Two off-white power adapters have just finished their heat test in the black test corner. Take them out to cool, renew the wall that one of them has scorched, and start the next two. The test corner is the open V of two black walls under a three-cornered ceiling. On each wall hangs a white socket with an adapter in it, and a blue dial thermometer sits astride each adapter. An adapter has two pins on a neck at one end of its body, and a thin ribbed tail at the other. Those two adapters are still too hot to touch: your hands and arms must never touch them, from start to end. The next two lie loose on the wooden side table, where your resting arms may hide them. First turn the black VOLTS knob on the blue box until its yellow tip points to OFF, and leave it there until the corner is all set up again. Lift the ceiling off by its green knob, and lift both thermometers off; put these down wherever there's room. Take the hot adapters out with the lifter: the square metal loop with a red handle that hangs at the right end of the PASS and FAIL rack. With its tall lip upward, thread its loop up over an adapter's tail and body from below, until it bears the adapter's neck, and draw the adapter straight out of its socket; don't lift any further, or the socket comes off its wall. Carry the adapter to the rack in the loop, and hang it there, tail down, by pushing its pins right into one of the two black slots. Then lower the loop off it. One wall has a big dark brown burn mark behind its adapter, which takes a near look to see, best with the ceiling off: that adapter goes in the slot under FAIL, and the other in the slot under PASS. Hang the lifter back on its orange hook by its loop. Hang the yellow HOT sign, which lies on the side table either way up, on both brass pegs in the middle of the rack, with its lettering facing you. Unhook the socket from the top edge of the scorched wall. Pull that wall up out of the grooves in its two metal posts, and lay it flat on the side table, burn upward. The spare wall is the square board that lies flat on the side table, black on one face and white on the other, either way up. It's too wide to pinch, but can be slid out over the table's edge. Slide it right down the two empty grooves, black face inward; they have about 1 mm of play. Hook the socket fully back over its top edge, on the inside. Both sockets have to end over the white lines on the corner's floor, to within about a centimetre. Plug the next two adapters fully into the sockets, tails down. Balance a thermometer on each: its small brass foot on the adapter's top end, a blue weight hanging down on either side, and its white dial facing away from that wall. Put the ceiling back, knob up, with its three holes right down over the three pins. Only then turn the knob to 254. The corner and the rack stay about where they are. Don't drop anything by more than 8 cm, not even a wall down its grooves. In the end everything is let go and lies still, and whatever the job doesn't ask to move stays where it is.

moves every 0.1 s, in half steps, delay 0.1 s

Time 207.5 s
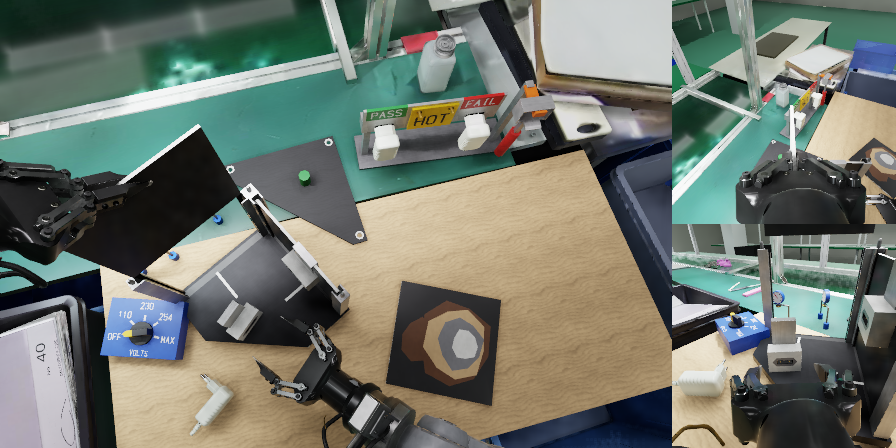C573 R471677257425542551556500583073e610659183 L452599292558563551567498426005e407531165

L499510499
L499510499
L499512501
L497512500
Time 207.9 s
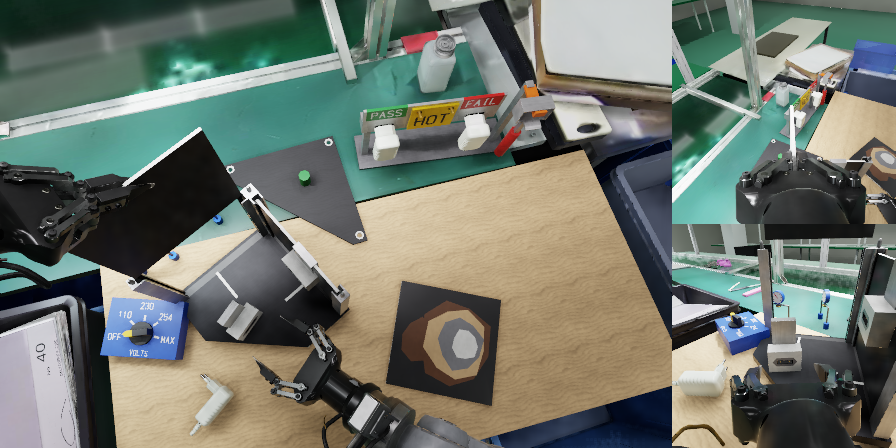C573 R471677257425542551556500583073e609659183 L452601292558563551567498426005e406531166

L499510499
L500508500
L500510500
L500514500
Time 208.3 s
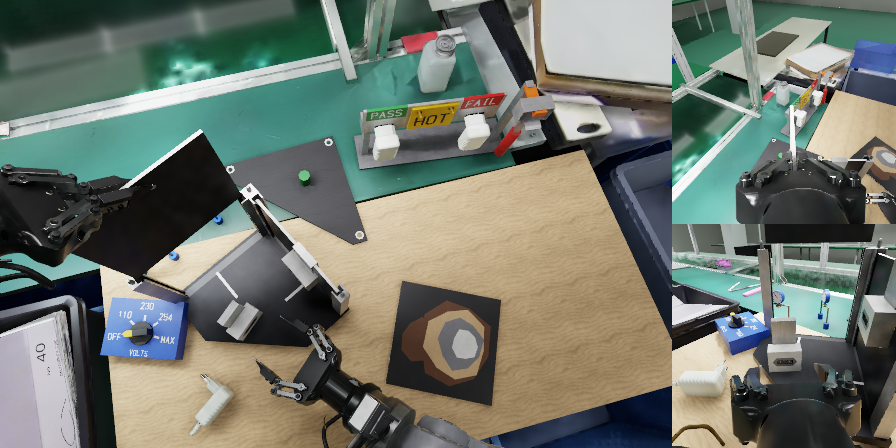C573 R471677257425542551556500583073e609659183 L452603292558563551567498426005e406532166

L499512499
L499510499
L500510500
L500512500
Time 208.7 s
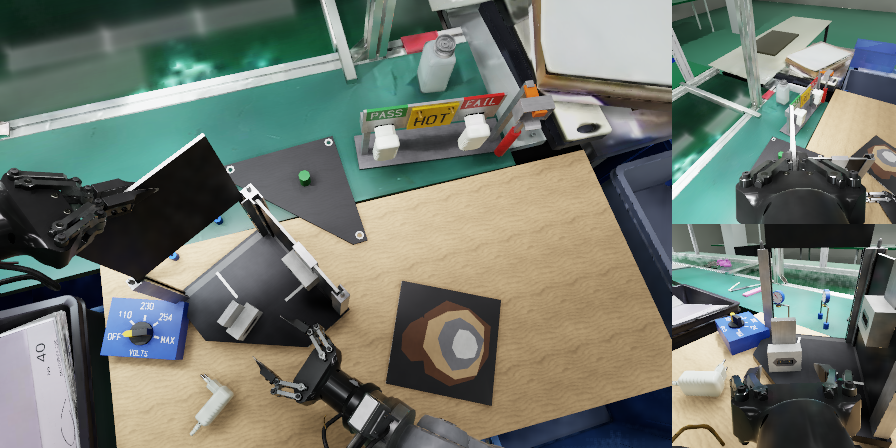C573 R471677257425542551556500583073e609659183 L452604292558563551567498426005e405532166

L499512499
L499512499
L500512500
L500512500
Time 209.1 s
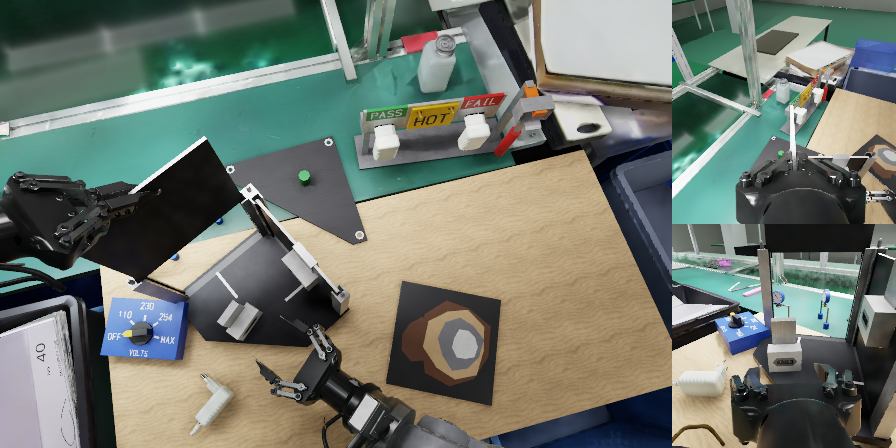C573 R471677257425542551556500583073e609659183 L452606292558563551567498426005e405533167

L500510500e490508501
L499506499e490508498
hold
hold
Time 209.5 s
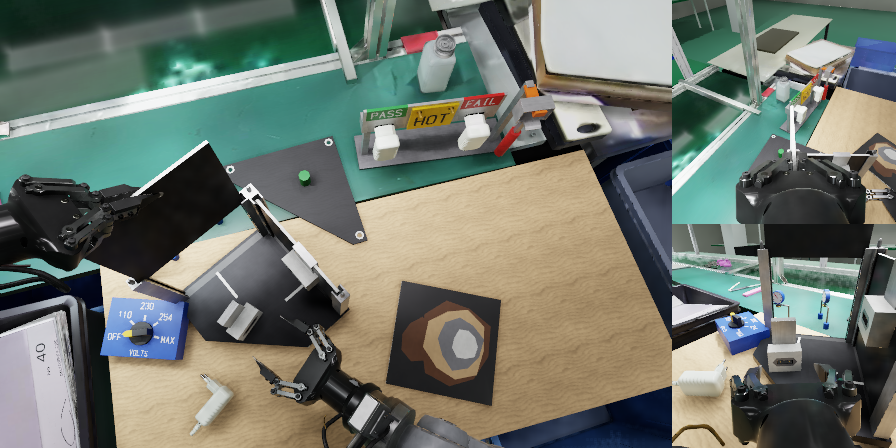C573 R471677257425542551556500583073e609659183 L452608292558563551567498426005e403534167

hold
L501526499
L501552499
L500570497
L499574499
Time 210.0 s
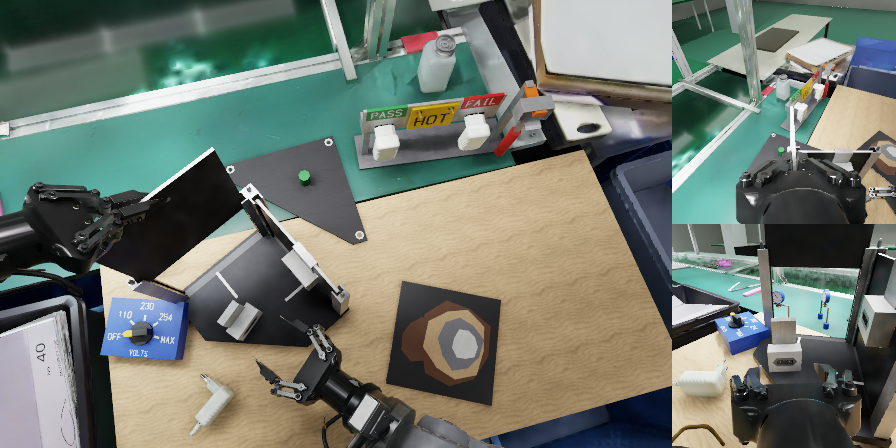C573 R471677257425542551556500583073e609659183 L452614292558563551567498426005e402535169

L499572499e469528522
L499572499e466530522
L501570499
L501570499
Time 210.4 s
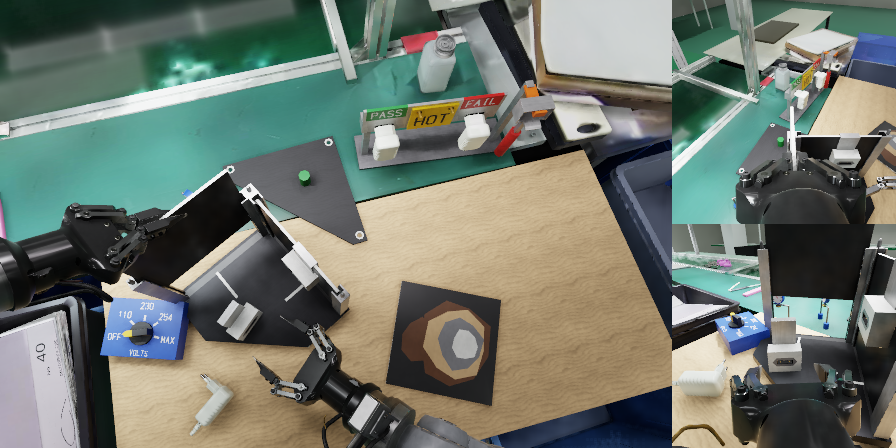C573 R471677257425542551556500583073e609659183 L452628292558563551567498426005e396540173

L499572499
L499572499
L497568497e472534525
L497566497e472536523
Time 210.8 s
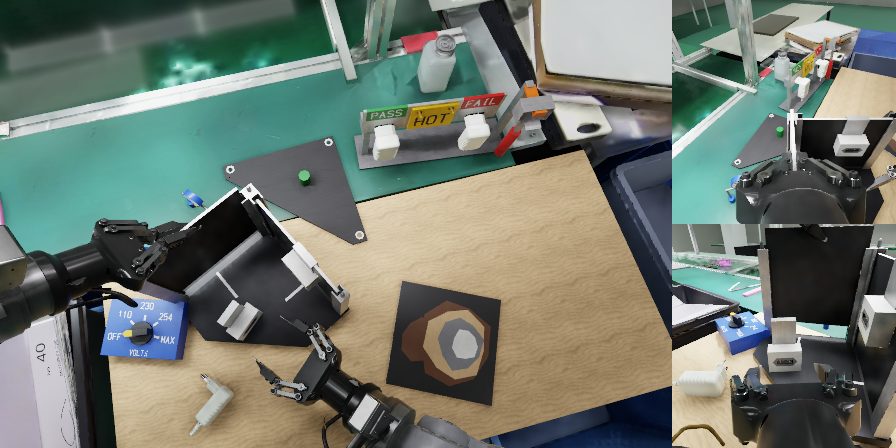C573 R471677257425542551556500583073e609659183 L452641292558563551567498426005e393544179

L499550499
L497540500
L497520500
L500500500500500500500
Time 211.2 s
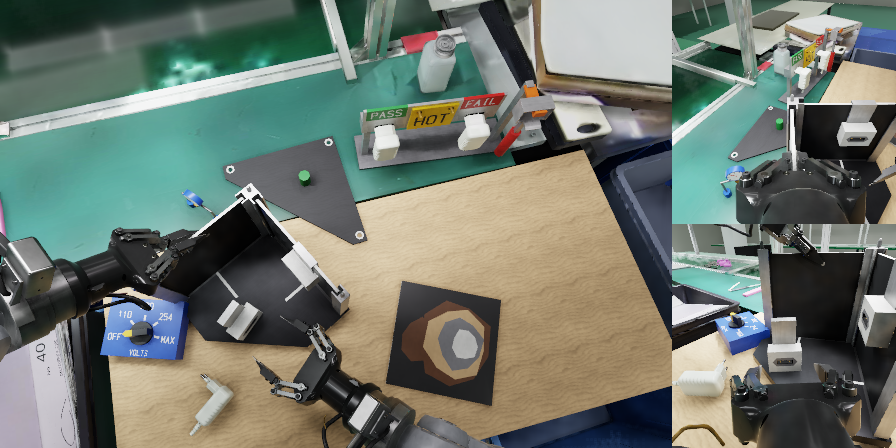C573 R471677257425542551556500583073e609659183 L453649292559563551567498426005e389549182

L500500500
hold
hold
R482512510 L499502499500500500523
R465522518503502500500 L499502499500500500523
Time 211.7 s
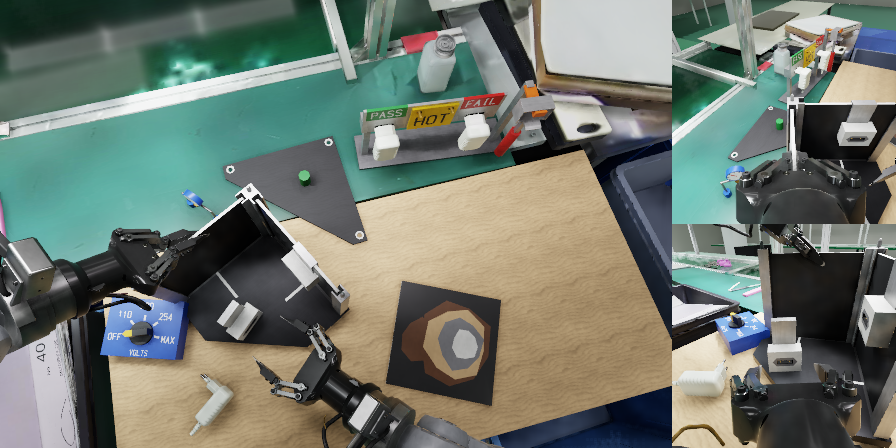C573 R470678258425543551556500583073e609659184 L453649292559563551567498426008e389549182

R459526523 L500500500500500500516
R462528524e474488543
R472522523e485478543 L485484486
R481516520 L470468473
